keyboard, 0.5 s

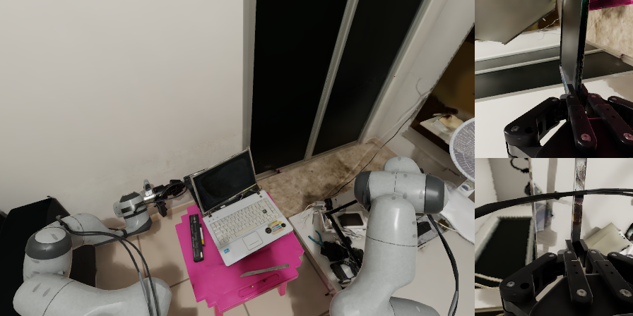R 694 1143 600, -17 97 16, -90 -9 -42, 12. L -266 1000 770, 87 6 49, -14 98 13, 10. Camera 1234, -1 73 68, 100 2 0

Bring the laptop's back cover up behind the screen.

R> a1 r38 w1 x12 L> a1 r13 s5 i3 j2 x9
